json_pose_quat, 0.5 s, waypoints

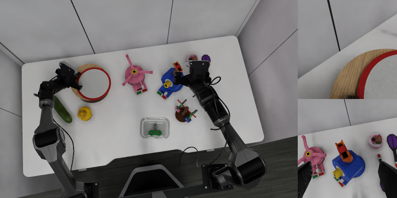R 425 -202 293, 71 9 -70, -6 -98 -19, 89. L 559 291 92, 56 -45 -70, -69 -71 -10, 0. Camera 65 2 1257, 27 -3 -96, -13 -99 0
{"right": {"position": [0.425, -0.202, 0.293], "rotation": [0.076, -0.919, 0.064, -0.382], "gripper": 0.089}, "left": {"position": [0.559, 0.291, 0.092], "rotation": [0.102, 0.846, -0.365, 0.375], "gripper": 0.000}}

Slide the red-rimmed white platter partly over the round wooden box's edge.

{"right": {"rotation": [0.076, -0.919, 0.064, -0.381], "gripper": 0.090}, "left": {"position": [0.544, 0.272, 0.088], "rotation": [0.114, 0.845, -0.372, 0.366]}}
